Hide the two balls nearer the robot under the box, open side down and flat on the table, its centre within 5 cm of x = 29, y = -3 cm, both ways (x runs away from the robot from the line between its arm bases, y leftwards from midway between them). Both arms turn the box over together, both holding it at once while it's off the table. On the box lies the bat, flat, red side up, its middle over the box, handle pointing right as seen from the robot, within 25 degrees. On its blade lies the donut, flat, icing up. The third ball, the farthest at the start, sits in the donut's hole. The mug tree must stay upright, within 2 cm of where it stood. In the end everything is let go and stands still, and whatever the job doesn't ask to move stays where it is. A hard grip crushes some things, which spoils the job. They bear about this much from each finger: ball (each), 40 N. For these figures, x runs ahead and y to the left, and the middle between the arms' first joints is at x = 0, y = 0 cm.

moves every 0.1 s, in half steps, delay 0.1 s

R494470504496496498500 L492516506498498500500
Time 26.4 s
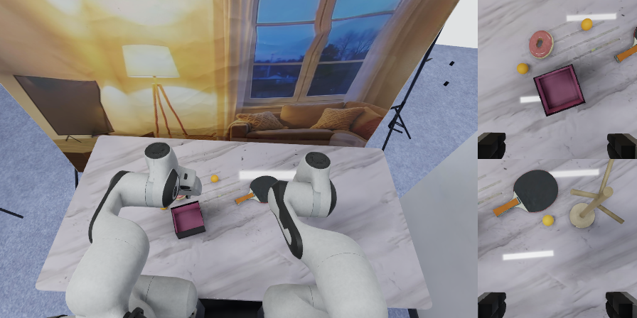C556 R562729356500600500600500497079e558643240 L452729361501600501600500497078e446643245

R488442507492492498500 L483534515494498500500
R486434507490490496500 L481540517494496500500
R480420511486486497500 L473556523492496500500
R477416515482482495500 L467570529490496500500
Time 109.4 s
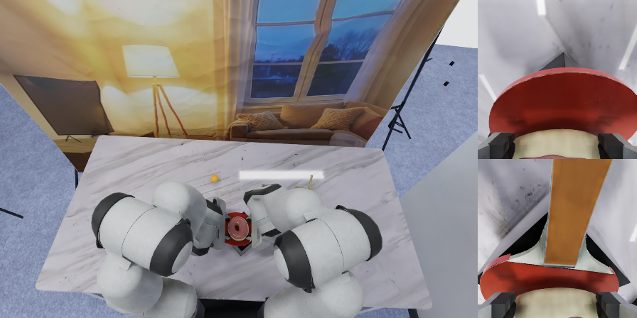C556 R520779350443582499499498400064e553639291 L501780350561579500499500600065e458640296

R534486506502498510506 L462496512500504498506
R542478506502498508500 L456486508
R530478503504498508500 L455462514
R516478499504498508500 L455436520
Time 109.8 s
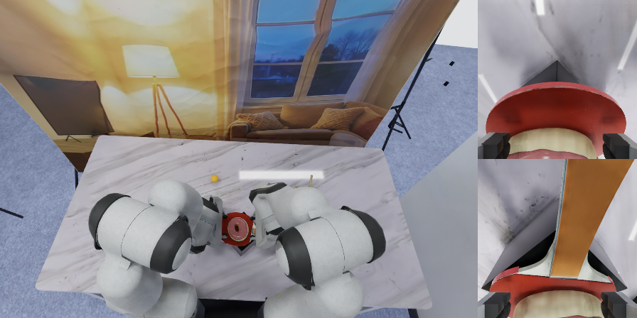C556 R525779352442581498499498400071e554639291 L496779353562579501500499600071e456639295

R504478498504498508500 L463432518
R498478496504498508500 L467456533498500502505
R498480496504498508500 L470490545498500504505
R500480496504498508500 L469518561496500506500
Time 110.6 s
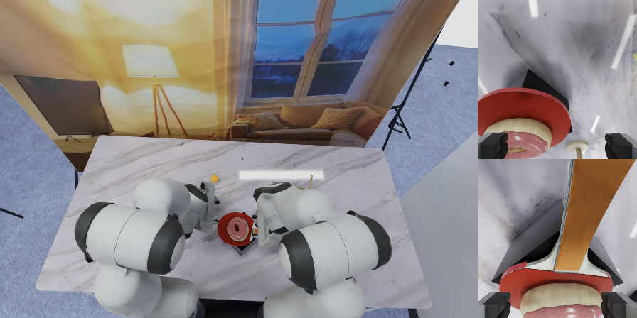C556 R525776352439579500499499400071e556638289 L489772366561579503500497600075e454639295

L485560579492500510500
R508486506498498500500 L486556585493500514500
R517468515498496500500 L486548589493500520500
R523450523496496500500 L484542601493500524500
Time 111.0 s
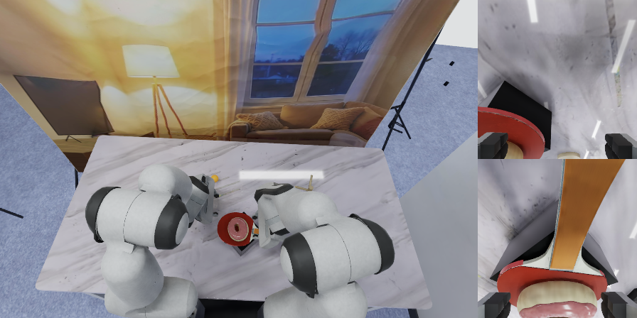C556 R526775351439579498502499400071e557638285 L486778378556583501500498600075e454643308

R519450525 L490534585495500520500
R525470533494498498500 L492532588497500524500
R532494537490494496500 L492534590497500530500
R540516542486490497500 L490534601498500536500
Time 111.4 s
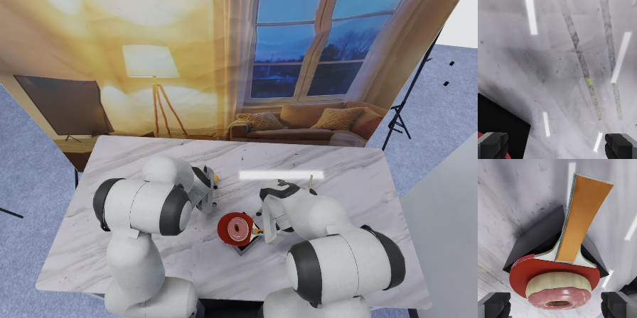C556 R531769353439579495506499400071e559637282 L484780390547588501501499600075e454647315

R532522541488494497500 L496530580497500528500
R540508540490498498500 L495532576497500528500
R550490536490502496500 L493536574497500530500
R562470533492502498500 L490536581500498536500
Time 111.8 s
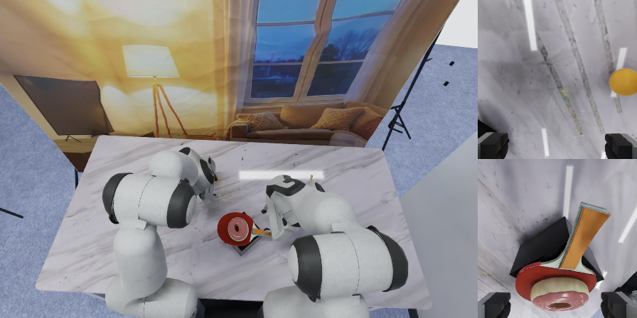C556 R537768355439579491510496401071e560637282 L483781400535594500501500600075e457650320

R551468530494504498500 L493532570499498530500
R553454528498508498500 L495534572501498530500
R555444526500508498500 L493538574499500532500
R559432523502510498500 L490538581500500536500
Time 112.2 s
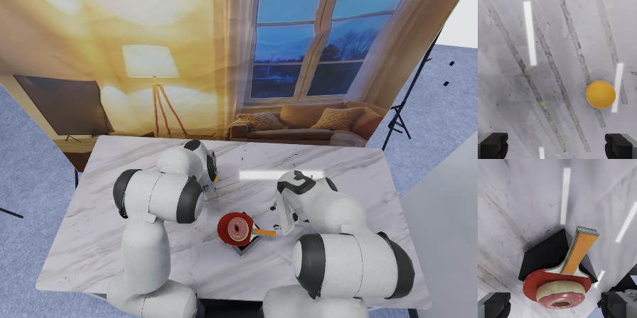C556 R546764357439579490509495401071e562637280 L482782408524597500501500600075e460653324

R549440522502510498500 L491536568499500530500
R553440522502510500500 L495536560499500528500
R553442522502510498500 L494534550497500524500
R555446524502510498500 L492530544497500524500
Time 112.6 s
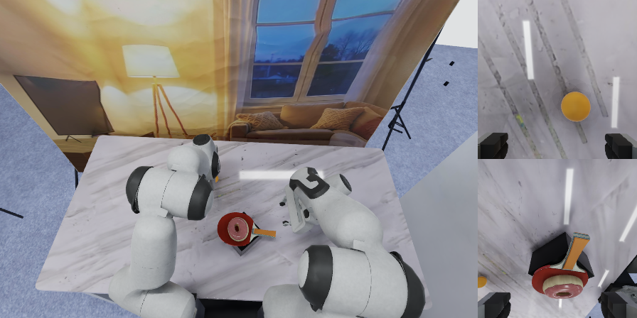C556 R554755358439579494506498400071e563637273 L481785417511599501501499600075e465658329

R551450526500510498500 L492526540497500522500
R539462522500508498500 L494522534499500518500
R533470523498506498500 L495520524499498514500
R527478523498506498500 L497518516498498510500
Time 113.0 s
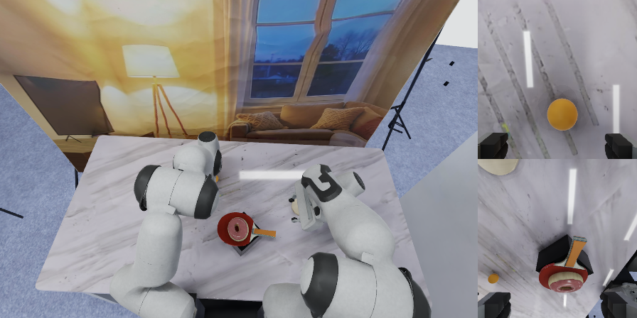C556 R561749359438578498503500400071e564637268 L480787421504600501501499600075e468661331

R525482523498504496500 L496516510496500508500
R523484523498504496500 L496516508496500508500
R521484521496504496500 L496514508498500508500
R521484521496504498500 L498514510498500506500
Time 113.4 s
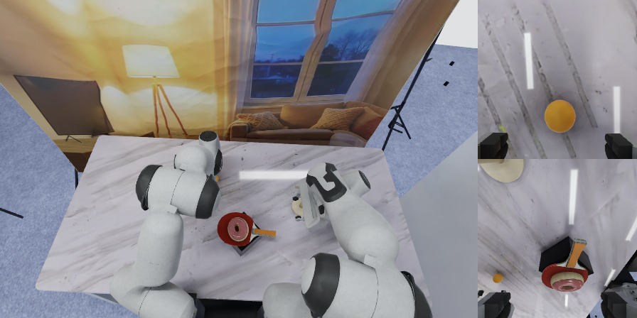C556 R565747360438578499502501400071e564637267 L480787422502600500501500600075e469662332

R521484521496504498500 L500512508
R521484521498506498500 L500508504
R517488521498504496500
R511490520498504496500
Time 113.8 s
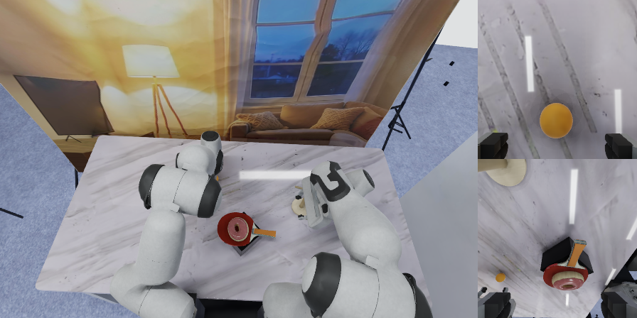C556 R567745360438578500501501400071e564637267 L480789423500600499501501600075e470664333

R507492518 L500494498
R505494518 L500494498
R505494516 L500494496
R505494516 L500494496
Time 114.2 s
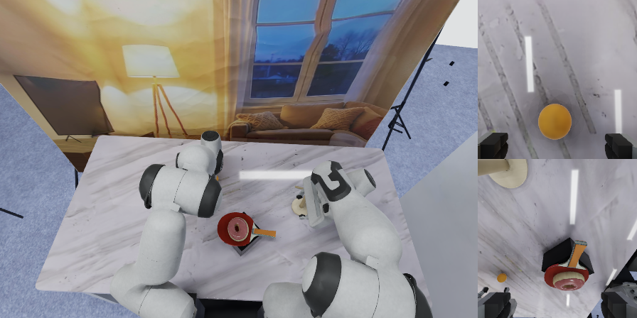C556 R568745360438578500501501400071e564637267 L480789423500600499501501600075e470664334

R503496516 L500496496
R501498512 L500496496
R498502508 L500496496
R496506504 L500496496
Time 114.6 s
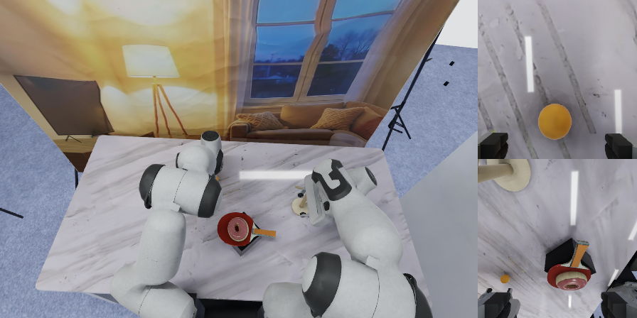C556 R569743362439579501499501400071e564637267 L480789423500600499501501600075e470664333

R496508504 L500496496
R496508504 L500496496
R498508502 L500496496
R500508502 L500496496
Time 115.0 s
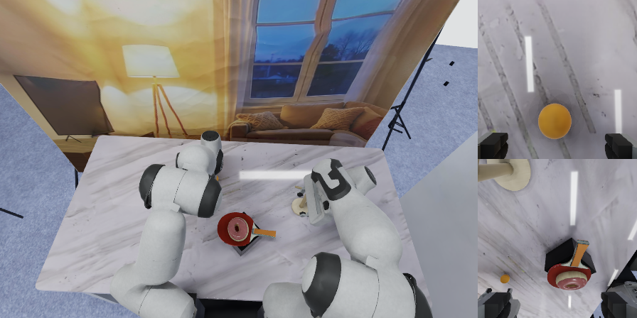C556 R568743362439579500500500400071e564637267 L480789423500600499501501600075e470664333

R502508502 L500498496
R502506504 L500500496
R502504504 L500500496
R502500504 L500500496
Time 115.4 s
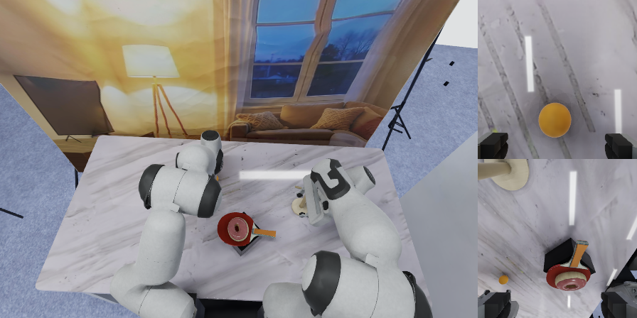C556 R568744362439579500500499400071e564637268 L480789423500600499501501600075e470663333

hold
hold
hold
hold
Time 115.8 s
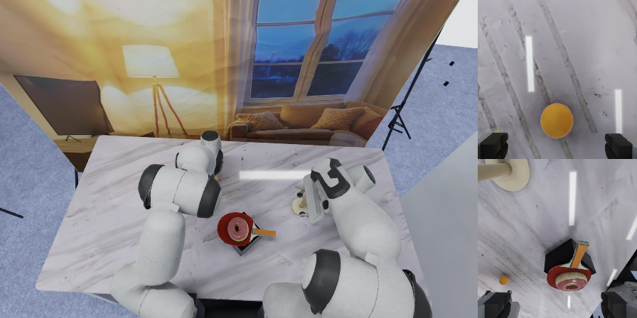C556 R568744362439579500500499400071e565637269 L480789422500600499501501600075e470664333

hold
L500528500
L500552500
L500568502
L502580508
L503578512
L501572516
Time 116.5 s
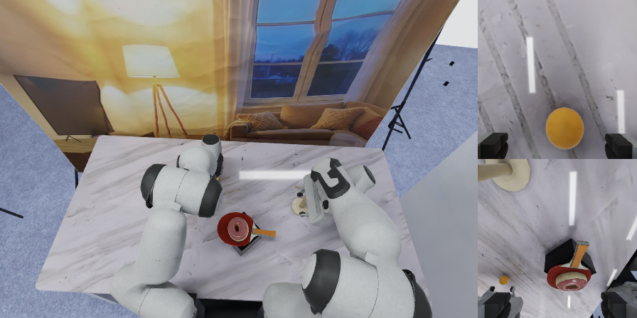C556 R568744362439579500500499400071e565637269 L480794420499600498501502600075e471665335

L501556520
L501542524
L503530526504498496495
L505524526504498496495
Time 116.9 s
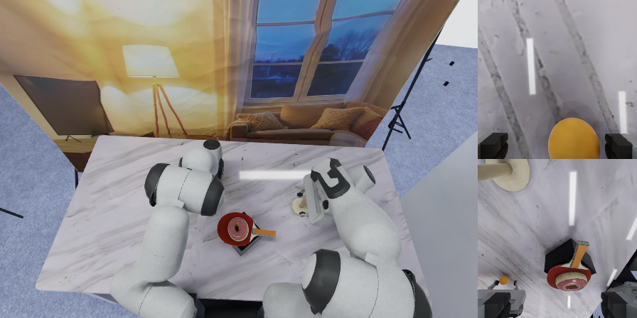C556 R568744362439579500500499400071e565637269 L479800419498600498502502600074e472668337

L505522526504498496495
L505522526504498496495
L505522524504498496495
L505522524504498496495
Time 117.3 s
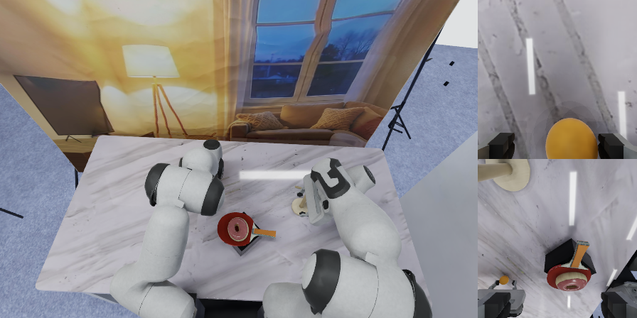C556 R568744362439579500500499400071e565637269 L479800420498600499502501600059e472669337

L503522520502498496495
L503518516502498496495
L500510510500500498495
L500502504500502498495
